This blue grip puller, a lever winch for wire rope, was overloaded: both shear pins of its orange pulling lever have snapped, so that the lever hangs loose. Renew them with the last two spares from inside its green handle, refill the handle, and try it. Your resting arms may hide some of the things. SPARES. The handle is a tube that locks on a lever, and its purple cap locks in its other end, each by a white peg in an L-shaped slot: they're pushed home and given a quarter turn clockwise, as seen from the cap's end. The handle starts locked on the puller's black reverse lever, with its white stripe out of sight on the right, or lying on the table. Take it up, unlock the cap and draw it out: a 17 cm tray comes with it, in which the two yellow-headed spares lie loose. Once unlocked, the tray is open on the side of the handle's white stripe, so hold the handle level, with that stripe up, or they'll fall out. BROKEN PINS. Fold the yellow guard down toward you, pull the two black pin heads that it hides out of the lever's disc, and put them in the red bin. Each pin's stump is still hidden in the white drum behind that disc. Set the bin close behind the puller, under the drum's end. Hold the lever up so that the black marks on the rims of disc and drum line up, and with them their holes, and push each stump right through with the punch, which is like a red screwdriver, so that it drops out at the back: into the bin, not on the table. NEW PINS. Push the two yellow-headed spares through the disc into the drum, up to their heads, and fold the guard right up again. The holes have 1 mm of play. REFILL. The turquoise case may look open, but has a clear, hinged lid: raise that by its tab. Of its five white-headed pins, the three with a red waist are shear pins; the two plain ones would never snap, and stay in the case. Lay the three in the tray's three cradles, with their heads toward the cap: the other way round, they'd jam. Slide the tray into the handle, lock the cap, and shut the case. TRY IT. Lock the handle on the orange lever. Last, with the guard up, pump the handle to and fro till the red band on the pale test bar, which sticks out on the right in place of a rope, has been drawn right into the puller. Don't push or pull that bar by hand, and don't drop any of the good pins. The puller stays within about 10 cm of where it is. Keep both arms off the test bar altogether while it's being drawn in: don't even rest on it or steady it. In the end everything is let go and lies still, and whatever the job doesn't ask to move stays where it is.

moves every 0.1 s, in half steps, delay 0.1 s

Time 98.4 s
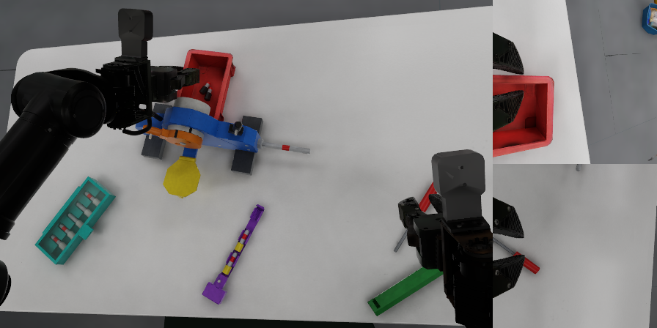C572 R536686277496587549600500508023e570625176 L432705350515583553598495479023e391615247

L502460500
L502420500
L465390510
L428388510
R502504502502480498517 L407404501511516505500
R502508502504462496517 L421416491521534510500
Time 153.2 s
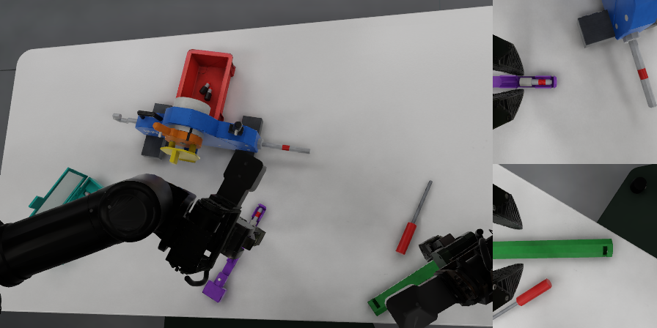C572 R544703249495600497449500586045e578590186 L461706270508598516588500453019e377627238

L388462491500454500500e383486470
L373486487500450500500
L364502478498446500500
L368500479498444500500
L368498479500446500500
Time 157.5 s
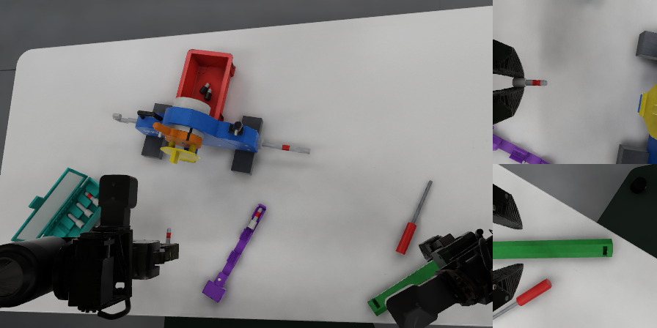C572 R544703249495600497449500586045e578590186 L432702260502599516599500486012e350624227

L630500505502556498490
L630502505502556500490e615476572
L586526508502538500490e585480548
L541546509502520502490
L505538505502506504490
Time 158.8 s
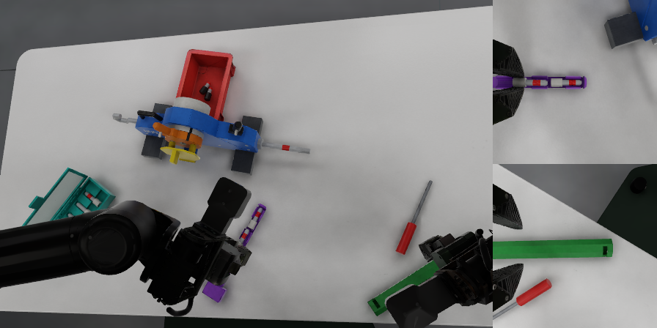C572 R544703249495600497449500586045e578590186 L457711260509598515586500449012e374625240

L498520498
L500512498500498500514
L500506498500498500509
L500502498500500500507
hold
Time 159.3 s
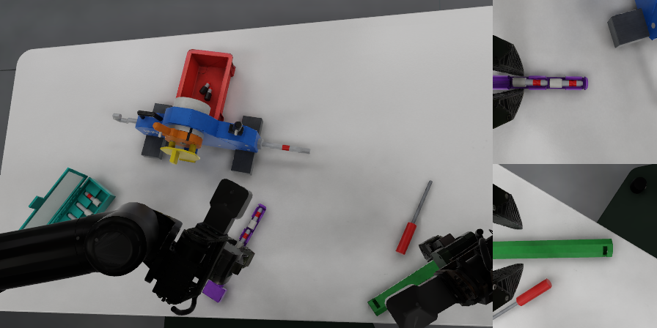C572 R544703249495600497449500586045e578590186 L457713260508598515587500450020e373626239

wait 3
L500476500
L500454500
L466436516500480498500
L430432528500460498500
L397458538502444500500e406474473
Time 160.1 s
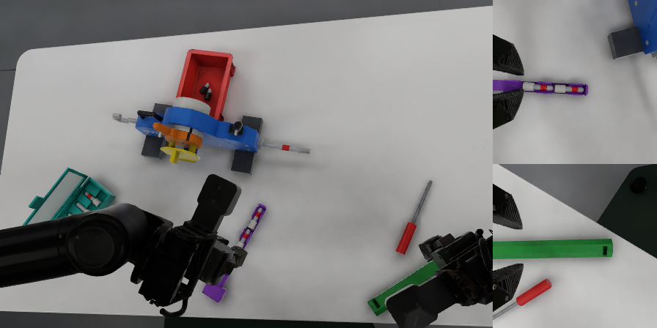C572 R544703249495600497449500586045e578590186 L450703262506599516593500462020e366623238

L391486536500438498500e410478463
L377500534500436500500
L379500532500436500500
L382500531498436500500
L381498533498434500500
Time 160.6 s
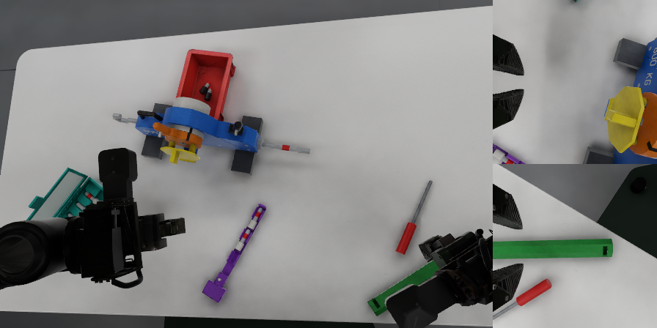C572 R544703249495600497449500586045e578590186 L421701272497598517598500519020e346619228

L381498535500434500500
L381500533500436500500
L381500533498436500500e463476472
L379500536500434500500e471476476
L401512537502452502500
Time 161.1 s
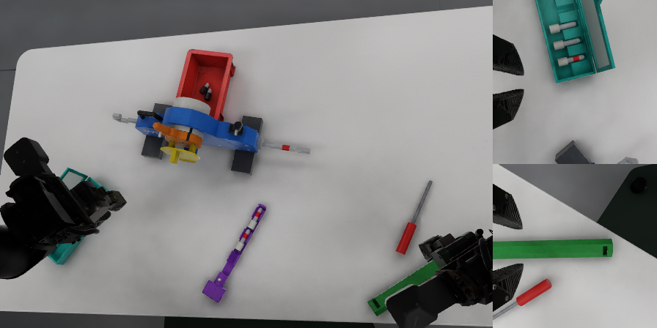C572 R544703249495600497449500586045e578590186 L391701280488599512571500571020e336617219

L426530532500470500500
L462524516498486500500
L483506506500494502500
hold
hold
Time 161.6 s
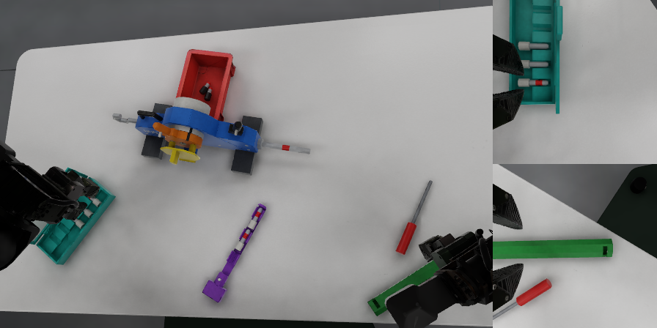C572 R544703249495600497449500586045e578590186 L382705284486598511561500579020e335616218

hold
hold
L500518500
L502538500
L500544496
L499536494
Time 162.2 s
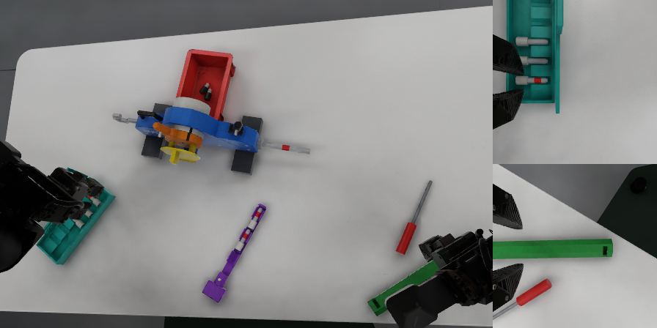C572 R544703249495600497449500586045e578590186 L383710284486598511561500579020e336617218

L496518498500498500480
L498508500500498498480
L500502500500500498487
L500502500500500500489
L500502500500500500489
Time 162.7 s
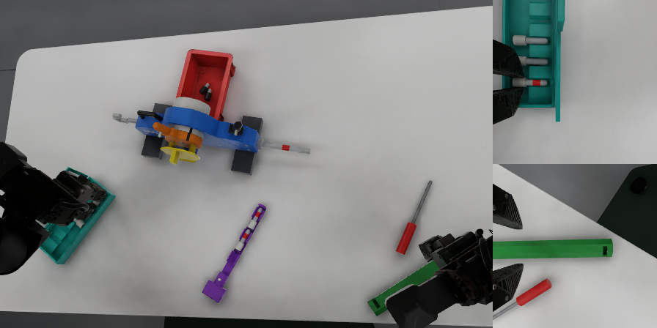C572 R544703249495600497449500586045e578590186 L382712284486598511561500580011e336618218

L500502500500500500489
L500474500
L500446500
L536434488500522500490
L572442472502544498490
L600470455502558498490
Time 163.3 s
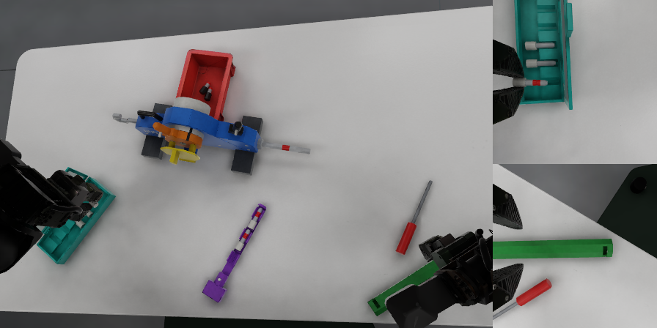C572 R544703249495600497449500586045e578590186 L390702280488599512572500569011e336616219

L603490447500562500490e515494524
L611500442498566500490e526500533
L611498448502566500490
L611500448502564500490
L613502445500566500490
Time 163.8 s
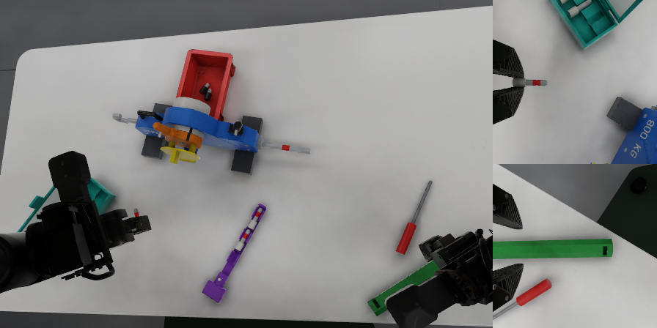C572 R544703249495600497449500586045e578590186 L417702267497599517598500519011e342616225

L613500447500566500490
L610500450500564500490
L608502450502564500490
L608502450502566500490
L579528465500546500490e572498539
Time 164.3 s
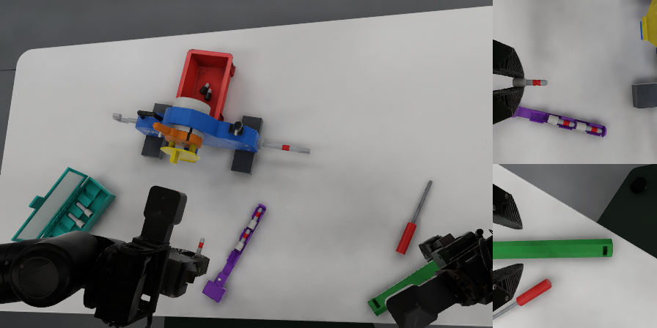C572 R544703249495600497449500586045e578590186 L445703252507599515591499460011e357619236

L546552485502526500490e552506522
L511540495502510502490
L502514496
hold
hold
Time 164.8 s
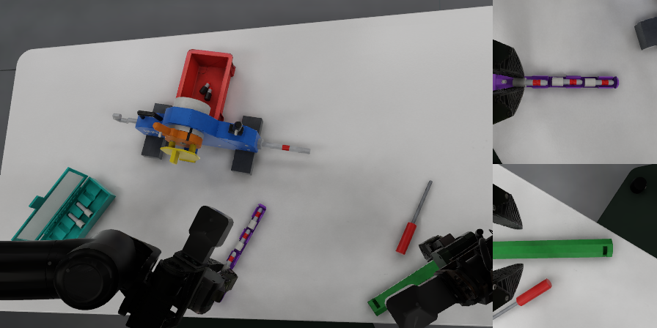C572 R544703249495600497449500586045e578590186 L451709250509598515587500450011e366620240

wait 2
L498510498
L496520496
L496522496
L498520498
L500510500500502500514
L500504498500502500509
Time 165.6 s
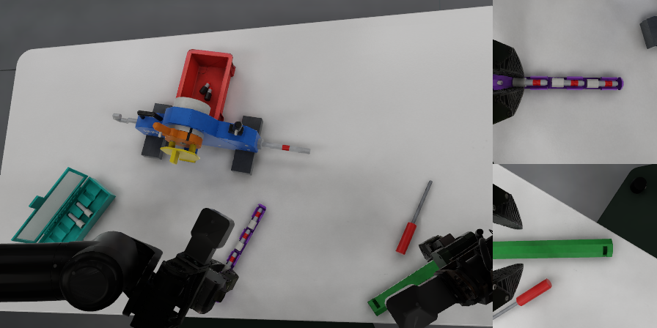C572 R544703249495600497449500586045e578590186 L451713250509598515586499450012e366621239

L500502498500500502507
hold
hold
hold
hold
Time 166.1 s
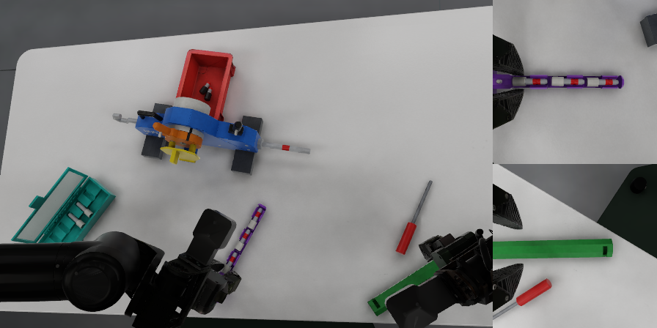C572 R544703249495600497449500586045e578590186 L451713249509598515586500449019e365620239

L498478500
L498454500
L472428517502482498481
L440416527504464498481
L408436534506448499487
L397458534506442499500e411472453
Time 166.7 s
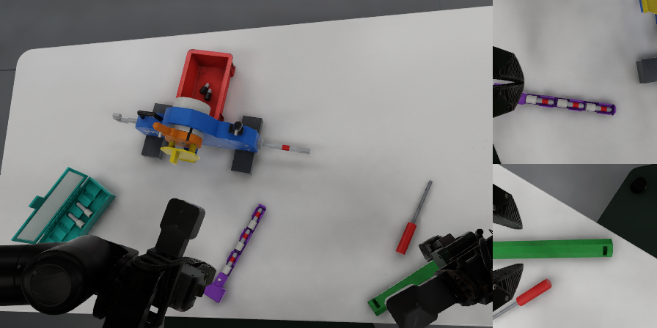C572 R544703249495600497449500586045e578590186 L440699253505598518596501471000e354616235

L386474529504438500500e415472448
L386474529504438502500
L386474529504438500500
L390474530504440500500
L388474529504438500500
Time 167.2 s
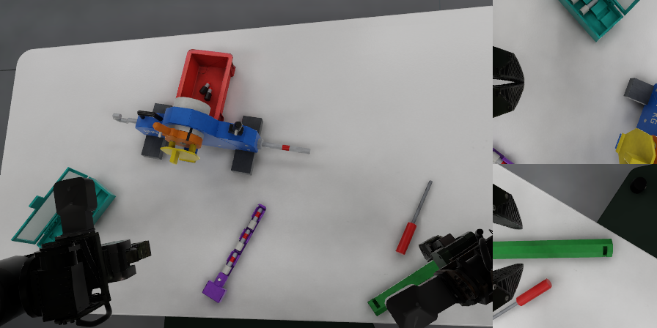C572 R544703249495600497449500586045e578590186 L410693261492598521596502527000e336610222

L388472531504438500500
L386472531504438500500
L387472533506438501500
L386472541504448502500
L383470551504458502500
